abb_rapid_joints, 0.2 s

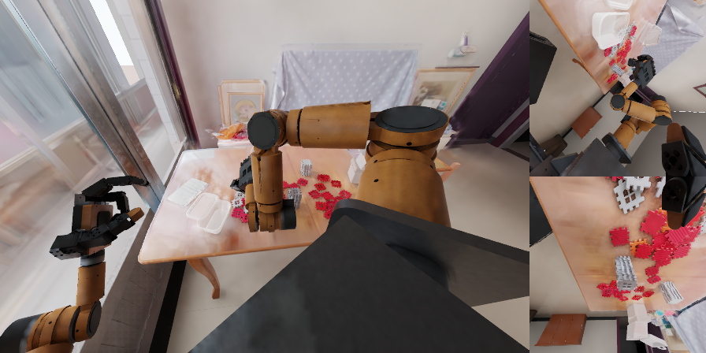R joints -10 95 114 90 61 -115 -41, 560 -395 130, -14 -50 -86, -40 82 -41, 69, tips -95 -71 151, -117 -142 155, -92 -160 152, -38 -90 41, -19 -109 34. L joints -90 -103 -95 93 21 43 89, 523 40 329, -39 -92 2, 92 -39 10, 69, tips -94 70 152, -117 143 154, -92 160 151, -37 91 42, -18 109 35. Torso joints 477. Base. Head -38 42. Camera 79 -39 686, 59 -46 -66, -61 -79 0
T_ROB_R: MoveAbsJ [-9.9,95.4,114.2,90.0,61.0,-115.0,-40.9], vmax, fine, tool0;
T_ROB_R: g_MoveTo 68.6;
T_ROB_R: Set_thumb [-94.9,-71.3,151.3];
T_ROB_R: Set_index [-117.1,-141.8,154.7];
T_ROB_R: Set_middle [-92.3,-159.9,151.9];
T_ROB_R: Set_ring [-37.8,-90.5,41.3];
T_ROB_R: Set_little [-19.1,-108.9,34.2];
T_ROB_L: MoveAbsJ [-90.0,-102.7,-95.0,92.6,21.0,42.6,88.9], vmax, fine, tool0;
T_ROB_L: g_MoveTo 69.1;
T_ROB_L: Set_thumb [-93.5,70.3,152.1];
T_ROB_L: Set_index [-117.3,142.9,154.0];
T_ROB_L: Set_middle [-91.9,160.1,151.1];
T_ROB_L: Set_ring [-37.4,90.8,41.6];
T_ROB_L: Set_little [-18.4,109.1,35.0];
Set_torso [476.7];
Set_base [0.0,0.0,0.0];
Set_head [-38.0,42.0];

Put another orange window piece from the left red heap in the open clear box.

T_ROB_R: MoveAbsJ [-10.9,95.6,113.7,89.8,61.3,-114.8,-37.8], vmax, fine, tool0;
T_ROB_R: g_MoveTo 67.6;
T_ROB_R: Set_thumb [-95.1,-71.7,151.0];
T_ROB_R: Set_index [-117.4,-142.1,154.7];
T_ROB_R: Set_ring [-37.7,-90.7,42.1];
T_ROB_R: Set_little [-19.0,-108.9,34.4];
T_ROB_L: g_MoveTo 68.0;
T_ROB_L: Set_thumb [-93.3,70.4,152.0];
T_ROB_L: Set_index [-117.6,143.2,154.0];
T_ROB_L: Set_middle [-92.0,160.2,151.0];
T_ROB_L: Set_ring [-37.3,90.9,41.8];
T_ROB_L: Set_little [-18.4,109.2,35.2];
Set_head [-37.9,42.0];
